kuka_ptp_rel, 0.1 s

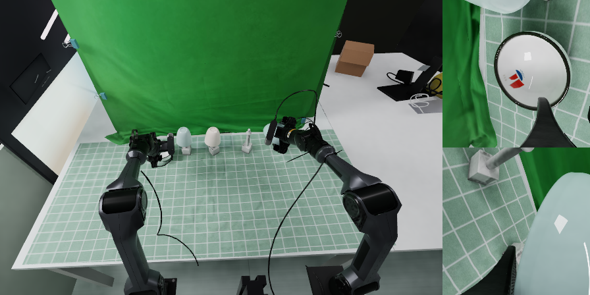R joints 14 109 -88 -7 25 -57, 528 -173 185, 72 13 -68, 68 -31 66, 86. L joints 6 114 -92 -2 42 92, 508 346 115, 49 6 -87, -87 -7 -50, 37. Camera -84 70 855, 64 0 -77, -3 -100 -2

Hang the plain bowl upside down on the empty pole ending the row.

R: PTP_REL {A1 -0.55, A2 0.98, A3 -0.97, A4 -1.82, A5 -0.08, A6 -0.95}
R: GRIP(80.7)
L: PTP_REL {A1 0.02, A2 0.05, A3 -0.21, A4 0.00, A5 0.19, A6 -0.18}
L: GRIP(37.0)
